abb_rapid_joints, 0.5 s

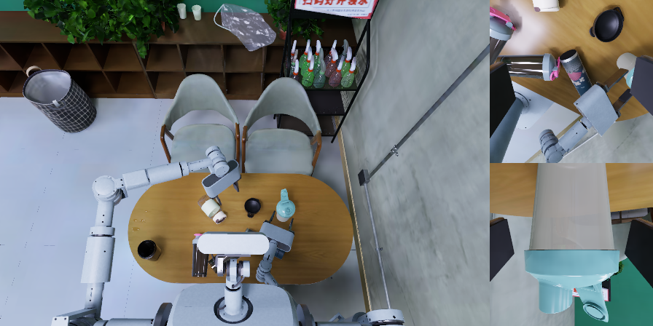R joints -55 95 56 -79 102 -55 92, 487 -211 116, 82 -33 -48, 38 93 1, 88. L joints -53 88 17 -72 -112 74 -105, 509 53 367, -12 -12 -99, 65 -76 1, 87. Camera 65 -22 1526, 46 0 -89, 1 -100 0
T_ROB_R: MoveAbsJ [-54.9,95.1,55.7,-78.8,102.4,-54.7,91.7], vmax, fine, tool0;
T_ROB_R: g_MoveTo 87.9;
T_ROB_L: MoveAbsJ [-53.5,87.8,16.6,-71.6,-111.9,73.9,-104.5], vmax, fine, tool0;
T_ROB_L: g_MoveTo 86.9;

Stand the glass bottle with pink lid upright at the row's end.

T_ROB_R: MoveAbsJ [-55.5,94.9,54.0,-80.6,103.4,-56.7,90.4], vmax, fine, tool0;
T_ROB_R: g_MoveTo 88.0;
T_ROB_L: g_MoveTo 87.6;
